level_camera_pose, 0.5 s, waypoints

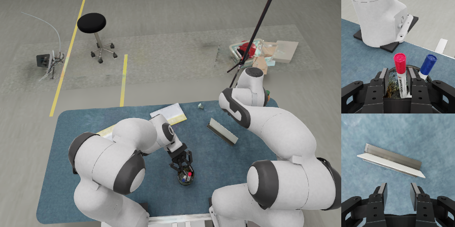R 316 937 559, 0 100 0, 91 0 -42, 32. L 65 1058 296, 49 61 -63, -82 7 -57, 27. Camera 1192, -2 85 52, 100 2 0
R579734390500600500591500458032 L516764324549561437418507443027

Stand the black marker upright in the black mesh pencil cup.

R579734390500600500591500458033 L511757329548564440420504441027
